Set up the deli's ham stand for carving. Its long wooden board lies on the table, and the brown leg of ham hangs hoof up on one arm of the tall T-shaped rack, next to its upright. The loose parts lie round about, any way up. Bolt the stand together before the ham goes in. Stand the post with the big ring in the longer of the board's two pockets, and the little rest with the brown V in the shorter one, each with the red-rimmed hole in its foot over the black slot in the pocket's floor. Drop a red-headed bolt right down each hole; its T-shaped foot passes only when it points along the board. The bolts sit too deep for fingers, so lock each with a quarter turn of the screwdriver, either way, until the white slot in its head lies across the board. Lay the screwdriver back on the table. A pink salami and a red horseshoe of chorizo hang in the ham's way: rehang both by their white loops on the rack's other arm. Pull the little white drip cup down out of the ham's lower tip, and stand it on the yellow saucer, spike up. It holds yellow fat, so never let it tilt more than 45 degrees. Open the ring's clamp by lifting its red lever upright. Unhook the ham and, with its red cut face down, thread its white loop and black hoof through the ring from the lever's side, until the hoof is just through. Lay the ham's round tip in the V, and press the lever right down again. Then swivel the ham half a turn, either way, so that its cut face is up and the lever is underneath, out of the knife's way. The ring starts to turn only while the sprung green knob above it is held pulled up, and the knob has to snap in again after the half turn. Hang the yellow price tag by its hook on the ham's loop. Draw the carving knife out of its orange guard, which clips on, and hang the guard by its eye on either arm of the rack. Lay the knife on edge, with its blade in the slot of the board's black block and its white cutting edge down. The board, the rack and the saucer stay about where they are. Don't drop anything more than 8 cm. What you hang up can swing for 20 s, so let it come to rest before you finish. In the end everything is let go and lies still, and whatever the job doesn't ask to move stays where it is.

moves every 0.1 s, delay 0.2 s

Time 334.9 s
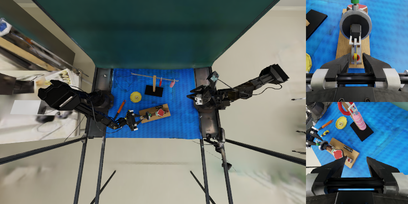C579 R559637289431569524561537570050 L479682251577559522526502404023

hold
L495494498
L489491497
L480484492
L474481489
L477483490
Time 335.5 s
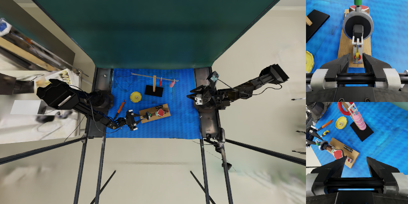C579 R559637289431569524561537570050 L476680252577559524528502404023

L483487492
L491494497
L495497498
L497499498
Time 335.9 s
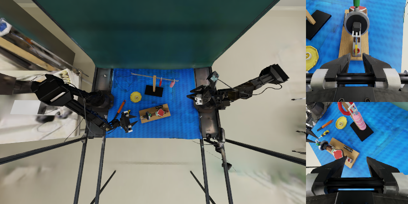C579 R559637289431569524561537570050 L470675249577559523528501404023

L498500497
L499500497
L499500497
L499500498
L499500498
hold
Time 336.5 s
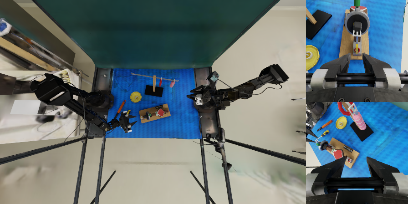C579 R559637289431569524561537570050 L469675249577559523527502404023

hold
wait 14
L489502503496496504515
L478505506492492508515
L462512517488485515508
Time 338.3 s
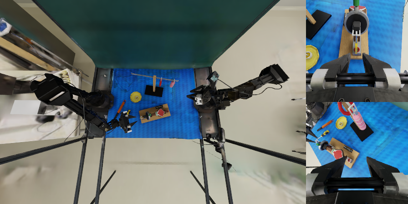C579 R559637289431569524561537570050 L468675249576560523528501404029

L452517526485480520500
L448521533484475522500
L448522537484473523500
L449522537484471523500
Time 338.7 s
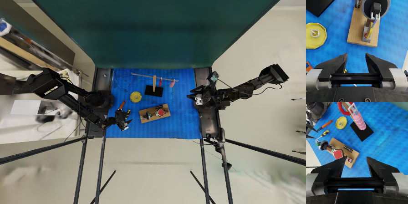C579 R559637289431569524561537570050 L453679256557578525547493412037

L449522535485470522500
L451520529484470520500
L452519525484470519500
L462515517487475515500
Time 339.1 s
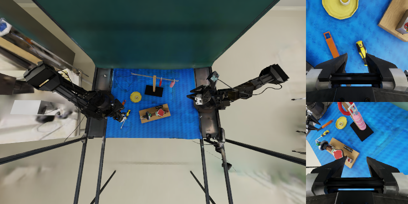C579 R559637289431569524561537570050 L436686267527594522575494434037

L473511510490481511500
L484507505495489507500
L492504502498495504500
L496503501499498503500
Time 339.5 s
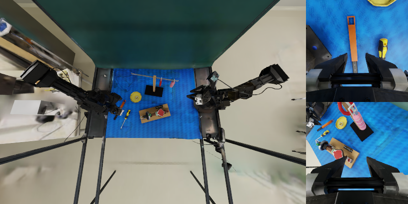C579 R559637289431569524561537570050 L426689272510599514589497454037

L497503501
L498504501
L498503501
L498503502
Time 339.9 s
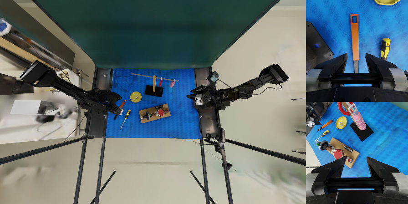C579 R559637289431569524561537570050 L425689272509599513589498454037

L499502501
hold
hold
hold
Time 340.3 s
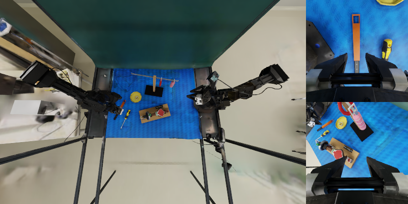C579 R559637289431569524561537570050 L425690272507599513589499455037

hold
L501509501
L502516502501499500500
L502516503
L502514502501499500495
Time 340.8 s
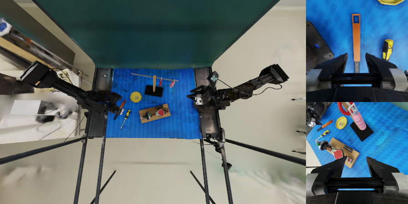C579 R559637289431569524561537570050 L425692272507599513589500455037

L502512502500499500495
L501511502
L501510502
L501509502
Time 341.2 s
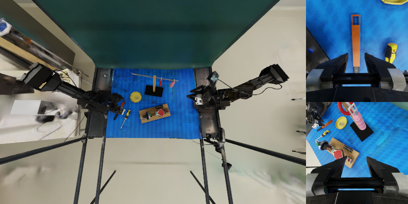C579 R559637289431569524561537570050 L425697273507599514590500456033

L501508502
L501508502
L500507502
L500504501
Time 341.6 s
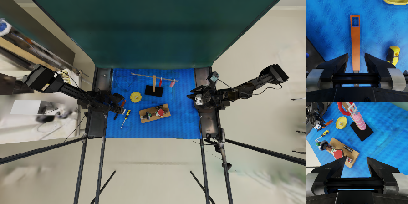C579 R559637289431569524561537570050 L426700273507599514590500456033

hold
hold
hold
hold
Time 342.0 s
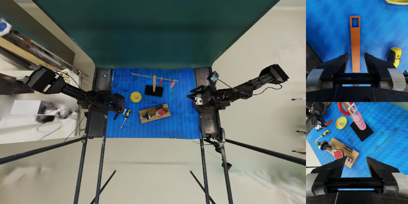C579 R559637289431569524561537570050 L426701274507599514590500456033

hold
hold
hold
L500500500501500500474
L500500500501499500474
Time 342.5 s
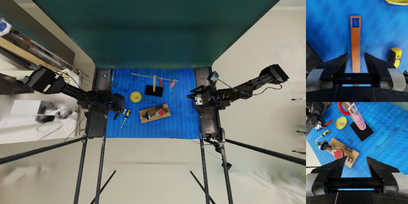C579 R559637289431569524561537570050 L426701274507599514590500456033

L500500499500500500486
L500500499500501500490
L500500499500501500490
L500500499500501500490
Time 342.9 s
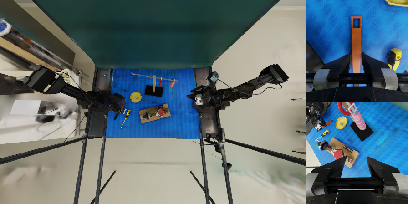C579 R559637289431569524561537570050 L426701274507599515590500457018

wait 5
R494497495498500501480 L501488500
R489495492496499501480 L502476500500499500490
R473489481491498502488 L517459498500491496490
R460482475486498503500 L532448496499484492490
R446477472483498506500 L546443499499476488490
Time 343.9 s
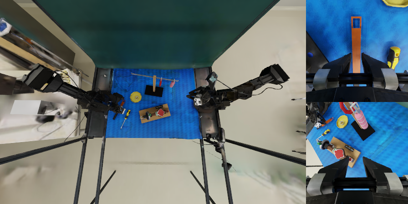C579 R556636286431570520561540569030 L426695274507599516591501457018

R439474472481499508500 L554443503498471486490
R433472477480501510500 L554442509498469485490
R431471481480501511500 L553440513498469485490
R429471490480503513500 L548437518498468485490
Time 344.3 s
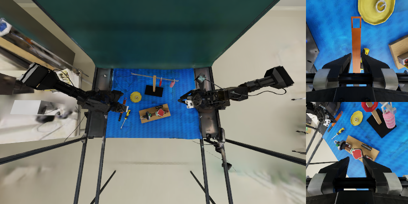C579 R536630277427568505557557559030 L442676274515597518598487487018

R429470496481505514500 L545436521499468484490
R431470505482506515500 L540434526499468484490
R433470511484507516500 L536432529498468483490
R449474513487506513500 L530430532497467483490
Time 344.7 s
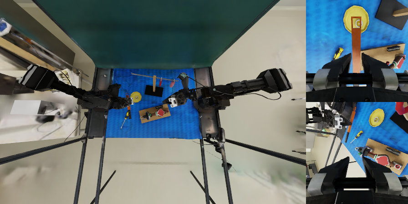C579 R511624274420559494552575542030 L457656280523594524592471525018

R464477511491505511500 L524430535497466483490
R477479508494503509500 L516441531498472486490
R484480506496502508500 L511451526499478488490
R492482504497502506500 L507466519499485491490
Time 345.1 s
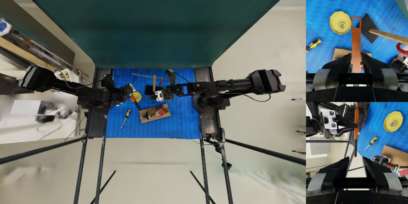C579 R496621278414550493547583529030 L466635290528591531570458558018

R496482503499501505500 L504474514499489493490
R499483501499501504500 L503483509500494495490
R500483501499500504500 L502488506500496496490
R500484500499500504500 L502492505500498497490
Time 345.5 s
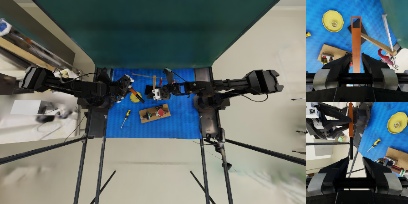C579 R494621279413549494546585528030 L467627294530589534559454566018

R500483501499500504500 L501492505500498497490
R501486500500500504500 L501492504500498497490
R502489501 L501492505500498497490
R501493501 L501493504
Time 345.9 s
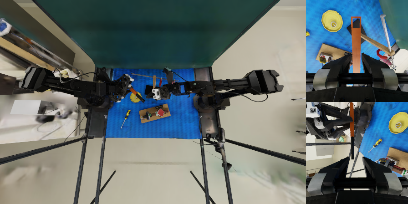C579 R494619279412547493544586527030 L467627294530589535558454567018

R501497500 L500495503
L500497501
L501497500
hold
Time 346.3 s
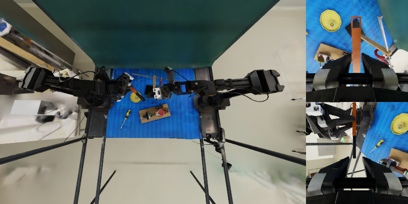C579 R494617279411546493542586527030 L468625295531588535557453568018

hold
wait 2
R493501498499502500500
R487504497499503501500
R482507495
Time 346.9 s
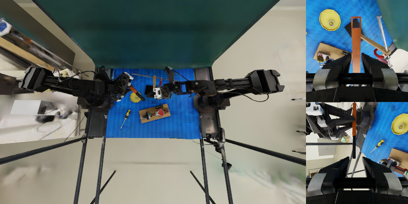C579 R494616279411545494542587526030 L468625295532588535557453568018

R482509492
R484508493500500500500
R486508493499500499492
R488508493500500499492
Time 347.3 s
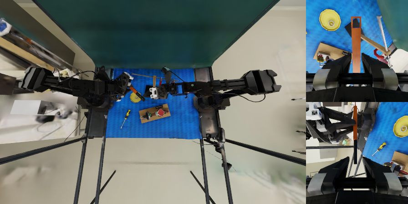C579 R488618279410544497542587525030 L468625295532588535557453568018

R490507493500500499495
R491506494
R493506494
R494505494
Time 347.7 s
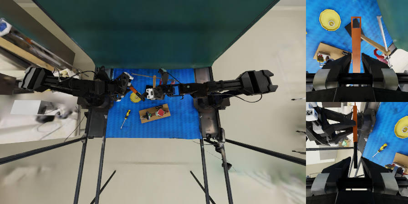C579 R485620279410544498542587525022 L468625295532588535557453568018

R494505494
R495505494
R497503494
R498503494
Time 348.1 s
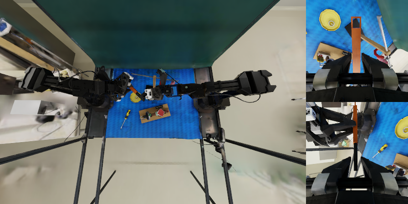C579 R484620279410544498542587525022 L468625295532588535557453568018

R498502494
R498502494
R498503494
R499503496
R500501498
R500501499499500500478
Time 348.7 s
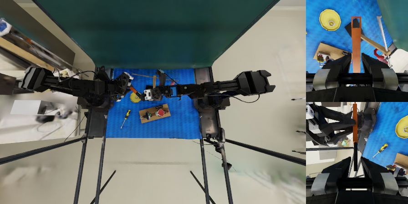C579 R483621278411545497543587525022 L468625295532588535557453568018

R500501499499500500478
R500501500500500500490
R500501500500500500492
R500501500500499500492
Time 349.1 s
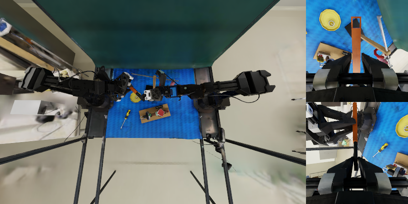C579 R483621278411545497543587524008 L468625295532588535557453568018

R500500500500499500492
hold
hold
hold
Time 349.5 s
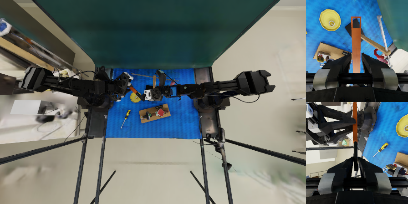C579 R483621278410544496542587524008 L468625295531588535557453568018

hold
hold
R502500498 L498501502
R504499496 L496501503
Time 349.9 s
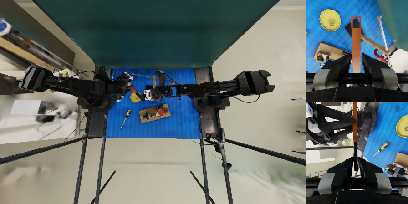C579 R483621278411544496542587524008 L468625295531588535557453568018

R507499493 L493502506
R510498491 L491503509
R514498488 L487504512
R516500486 L485505513
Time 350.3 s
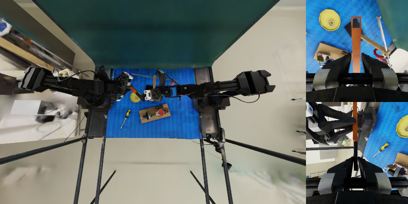C579 R484620277410544497542588524008 L467625296533588535556452567018

R517500484 L485506513
R517499484 L485507512
R512501489 L489506509
R511501491 L490507508
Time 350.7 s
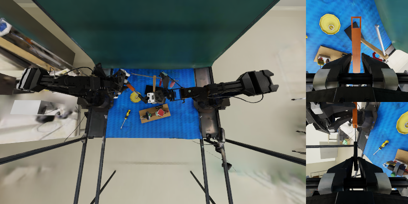C579 R488619273410544497542588524008 L463625300533588535556452567018

R511502492 L491507508
R512500491 L491507508
R510501493 L492506505
R509501495 L493506505
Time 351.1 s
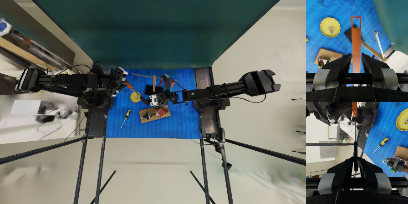C579 R490619270410544496541588525008 L460625303533587535556452567018

R510500495 L493507505
R510501495 L492507506
R509500497 L493507503
R507501499 L496507501
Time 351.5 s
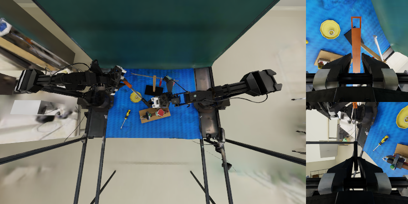C579 R492618268410544496542588525008 L458626305533587536555451568018

R505501501 L498507499
R504501502 L498507499
R504501501 L498507499
R504501501 L498507499
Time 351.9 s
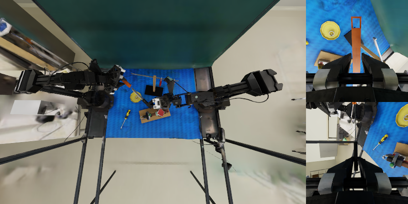C579 R493618267410544496542587525009 L458626305533587536555451568018

R503501501 L499505500
R502501501 L499502500
hold
hold
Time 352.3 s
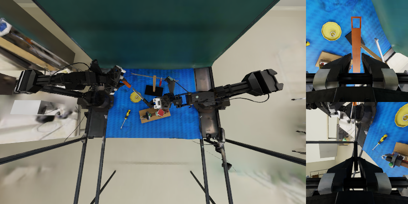C579 R494619268410544496542587525009 L457627305532588535556452568018

hold
R502507501503499499492 L508497509503502497490
R504513503507497499492 L516494518507505493490
R511530506516492497492 L525486535516509486490
R516543509523488496492 L530479547522512482490
R523556513527485494492 L527473552528514483490
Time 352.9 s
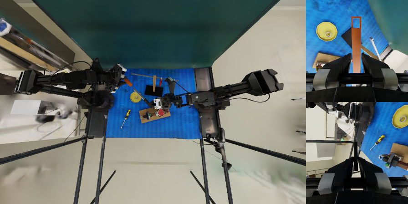C579 R496624268412547496543584534008 L462625311541582540556443560018

R527562517530483494492 L522471553530514485490
R531564518530481494492 L516472548533515488490
R533565518529480493492 L513473544534516491490
R536564517527479493492 L509476538535516494490
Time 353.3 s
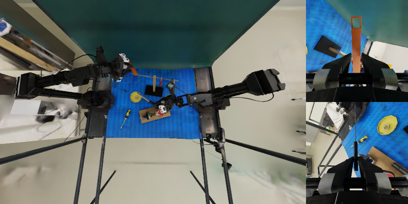C579 R506645272416554495535561571008 L470617329562556555552418525018

R538563516526478493492 L507480534534515497490
R540562515524476494492 L504485528534516500490
R542562514523474494492 L503490523534516502490
R544562513522472494492 L501498518533516503490
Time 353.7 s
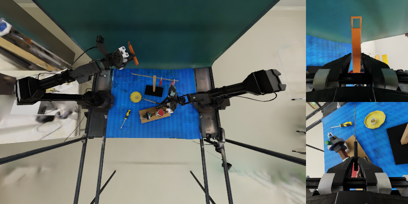C579 R519666277422562492514530594008 L473611342575530559550416478018

R545561512521471494492 L501504514532517504490
R535548510515478496492 L498512509532518506490
R526537508509485498492 L497519504533521509490
R515522505503493499492 L494529497532522509490
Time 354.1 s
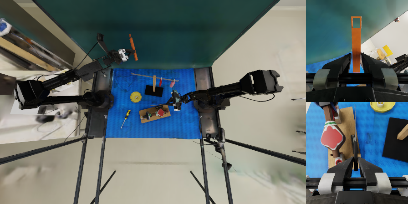C579 R533685281429568483480503598008 L473613349584511553547436439018

R508512504 L491534492529523507490
R504507502 L486539484526524504490
R504507502 L482543477524525502490
R504507503 L477542468521526496490
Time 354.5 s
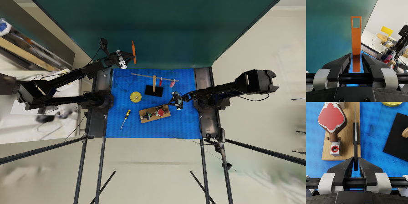C579 R536689282429568480473499596008 L469625347595506531531472409018

R504507503499502497492 L475540461517526492490
R502504502 L479534453512525487490
R501503502 L485530449508523485490
R501502501 L495521458504517488490
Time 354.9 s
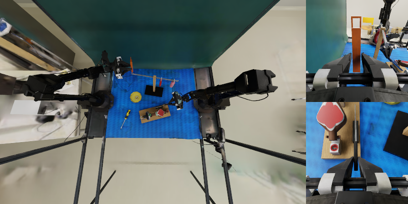C579 R537690282430569481473500596008 L461641335600497500500497400018

L502513471501510493490
L504505484499505497490
L503501491498503498490
L501498497
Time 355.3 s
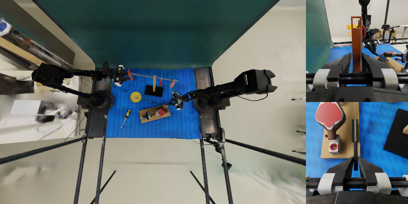C579 R537690283431569481474500596009 L461648324598489484484503401018

L500498498
L500497498
L501497499
L501498498
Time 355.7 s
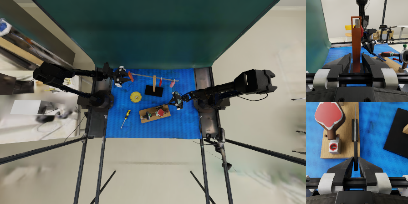C579 R537691283431570481474500597009 L461648323598488483484503401018

hold
hold
hold
hold
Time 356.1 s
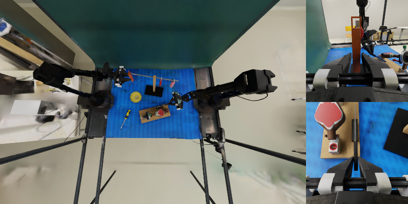C579 R537691283431570481474500597009 L461648323598487484484502401018

hold
L503500499500501501490
L507500499
L509500499501502502490
L510499500
L507498502
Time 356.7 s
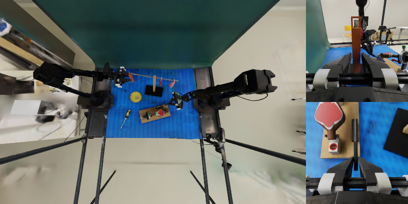C579 R537691283431570481474500597009 L463648322598488482482501402018

L506498503
L507498503
L509498502
L510498502
